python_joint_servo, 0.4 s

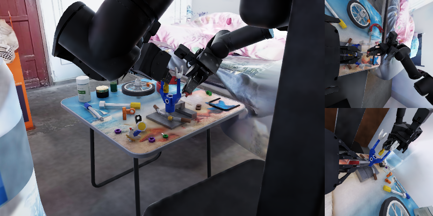R joints -27 -29 51 -59 -29 22 77, 361 -99 76, -31 85 -42, 75 -5 -65, 16. L joints -10 45 -43 -112 15 25 -47, 342 29 162, 4 -82 -57, -100 -5 1, 12. Camera -349 657 461, 69 -61 -40, -66 -75 0
right.servo_j([-0.477, -0.505, 0.898, -1.024, -0.511, 0.387, 1.349])
right.gripper.move(0.016)
left.servo_j([-0.169, 0.778, -0.742, -1.960, 0.261, 0.430, -0.812])
left.gripper.move(0.012)

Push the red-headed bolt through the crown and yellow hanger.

right.servo_j([-0.503, -0.477, 0.914, -0.973, -0.501, 0.378, 1.395])
right.gripper.move(0.000)
left.servo_j([-0.171, 0.758, -0.757, -1.951, 0.246, 0.435, -0.801])
left.gripper.move(0.000)
